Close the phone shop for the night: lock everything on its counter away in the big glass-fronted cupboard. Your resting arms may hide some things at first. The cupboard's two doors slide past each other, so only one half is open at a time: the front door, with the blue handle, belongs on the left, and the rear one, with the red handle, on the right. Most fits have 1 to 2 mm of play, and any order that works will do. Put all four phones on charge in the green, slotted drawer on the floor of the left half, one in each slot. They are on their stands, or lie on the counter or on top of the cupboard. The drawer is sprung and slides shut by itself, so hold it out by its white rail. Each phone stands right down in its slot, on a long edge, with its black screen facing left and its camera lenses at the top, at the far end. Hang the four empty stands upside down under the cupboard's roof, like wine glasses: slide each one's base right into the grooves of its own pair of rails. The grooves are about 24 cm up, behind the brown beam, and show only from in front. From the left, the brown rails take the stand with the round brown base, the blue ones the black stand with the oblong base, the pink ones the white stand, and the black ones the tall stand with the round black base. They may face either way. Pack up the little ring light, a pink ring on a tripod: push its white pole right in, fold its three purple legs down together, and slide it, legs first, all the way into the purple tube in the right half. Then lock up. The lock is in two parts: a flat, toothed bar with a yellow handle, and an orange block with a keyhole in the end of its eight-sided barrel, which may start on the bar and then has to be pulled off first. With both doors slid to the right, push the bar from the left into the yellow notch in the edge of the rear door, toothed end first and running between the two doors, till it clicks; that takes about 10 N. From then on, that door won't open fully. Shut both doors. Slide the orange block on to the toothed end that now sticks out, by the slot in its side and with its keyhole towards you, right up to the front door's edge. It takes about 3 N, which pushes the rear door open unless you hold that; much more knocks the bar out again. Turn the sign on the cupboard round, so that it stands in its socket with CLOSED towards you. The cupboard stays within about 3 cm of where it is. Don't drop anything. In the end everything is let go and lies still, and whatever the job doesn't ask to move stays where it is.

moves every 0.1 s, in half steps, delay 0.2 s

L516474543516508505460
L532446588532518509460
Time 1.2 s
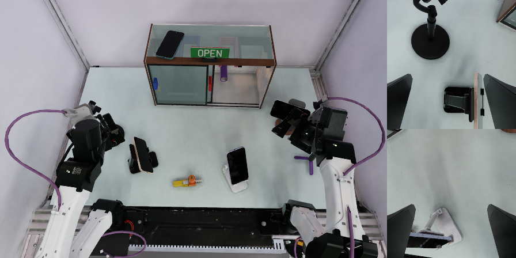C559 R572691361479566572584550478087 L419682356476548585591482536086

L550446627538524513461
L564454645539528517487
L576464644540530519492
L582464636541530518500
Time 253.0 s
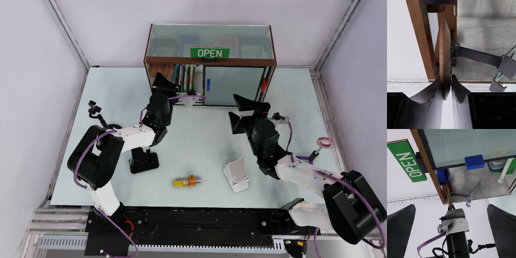C559 R530680385482509598490599489086 L463676416506496600500600504010

hold
L499506498
L499506498
L501508504
L502508508
L502508514
L501506516
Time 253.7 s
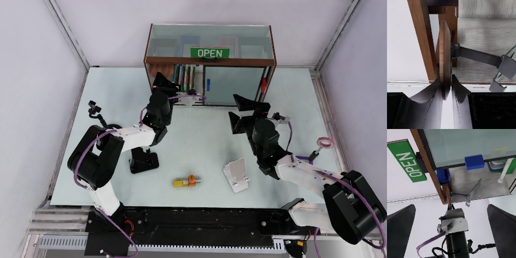C559 R530680385482509598490599489086 L463675416507496600500600504010

L499502517
L497500518
L498500515
L499500517
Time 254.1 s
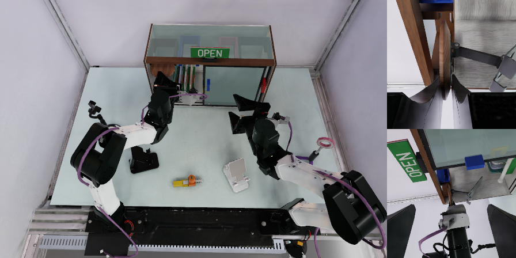C559 R530680385482509598490599489086 L463676419507496600499600504010

L501500516
L501500516
L499500517
L499500517
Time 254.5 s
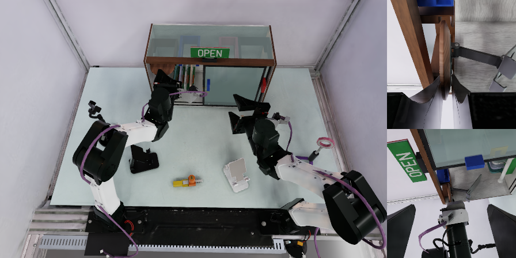C559 R530680385482509598490599489086 L463676421506496600499600504010

L499500517
L499498517
L500498519
L501498516
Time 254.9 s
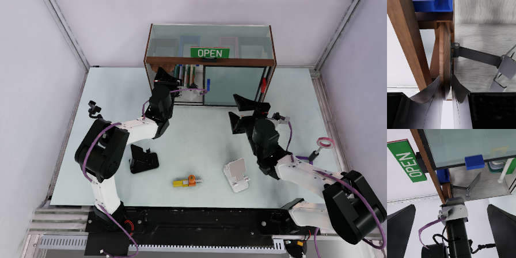C559 R530680385482509598490599489086 L463676424506496600499600504010

L499498517
L499498517
L499496517
L500496519
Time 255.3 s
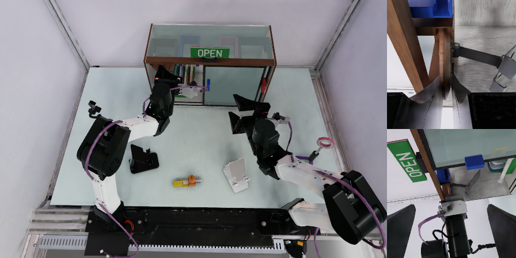C559 R530680385482509598490599489086 L464676426506496600499600504010

L500496519
L501498516502500499490
L501498516504500499490
L501498516
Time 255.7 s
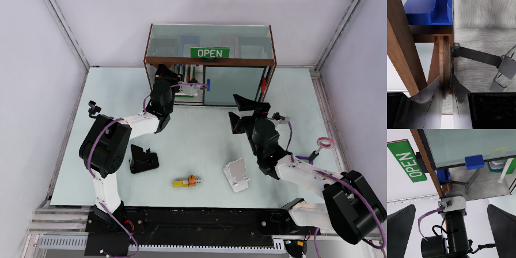C559 R530680385482509598490599489086 L464676429506497600499600503010

L501496516506500500490
L501498516506500500490
L501498516506500500490
L500498515506502500490
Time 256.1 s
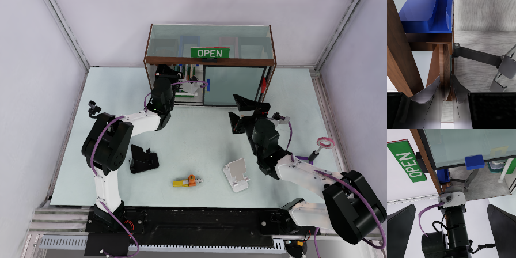C559 R530680385482509598490599489086 L464676432506496600500600504010

L501496516506502500490
L501496516506502500490
L503496516
L503496516
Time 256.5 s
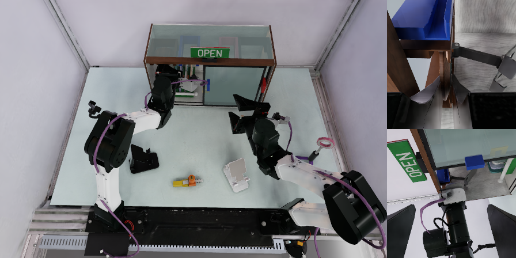C559 R530680385482509598490599489086 L464677434506494600500600506010

L503496516
L503496516
L503496518
L502496518
